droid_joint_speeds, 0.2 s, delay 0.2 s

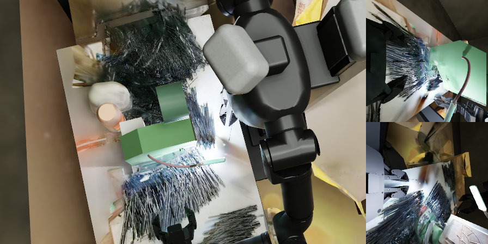R joints 39 -36 43 -125 19 20 13, 70 43 32, 29 70 -65, 93 -37 2, 12. L joints 1 47 -1 -81 4 -11 -84, 357 308 108, 3 -75 -67, -100 -4 -1, 92. Camera 306 282 1739, -4 -16 -99, -97 24 0

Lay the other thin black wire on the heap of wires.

[0.01, 0.00, -0.02, 0.02, 0.03, -0.04, -0.01, 0.85, 0.00, 0.00, 0.00, 0.00, 0.00, 0.00, 0.00, 0.00]
